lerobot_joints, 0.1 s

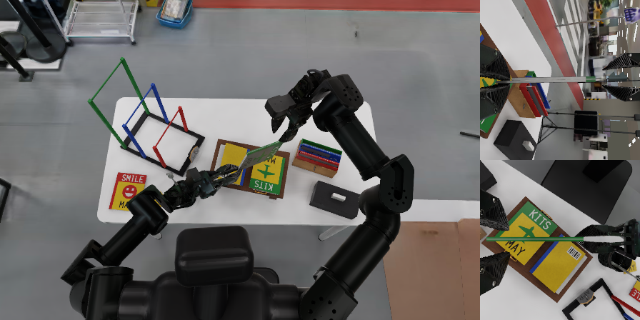R joints -97 -44 82 -78 -17 6 96, 513 -181 359, -15 27 -95, 86 51 1, 29. L joints -10 35 -32 -125 29 28 -16, 432 -54 232, 49 -84 -23, -86 -50 0, 4. Camera 35 -48 1315, 37 -1 -93, 2 -100 2
{"right_j1.pos": -96.7, "right_j2.pos": -43.7, "right_j3.pos": 81.8, "right_j4.pos": -78.3, "right_j5.pos": -17.3, "right_j6.pos": 6.1, "right_j7.pos": 95.7, "right_grip.pos": 31, "left_j1.pos": -9.7, "left_j2.pos": 35.2, "left_j3.pos": -32.0, "left_j4.pos": -124.6, "left_j5.pos": 28.5, "left_j6.pos": 27.7, "left_j7.pos": -16.1, "left_grip.pos": 4}

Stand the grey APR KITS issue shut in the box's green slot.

{"right_j1.pos": -96.0, "right_j2.pos": -44.4, "right_j3.pos": 84.6, "right_j4.pos": -79.8, "right_j5.pos": -18.5, "right_j6.pos": 5.9, "right_j7.pos": 92.9, "right_grip.pos": 32, "left_j1.pos": -9.7, "left_j2.pos": 35.2, "left_j3.pos": -32.0, "left_j4.pos": -124.6, "left_j5.pos": 28.5, "left_j6.pos": 27.7, "left_j7.pos": -16.1, "left_grip.pos": 0}
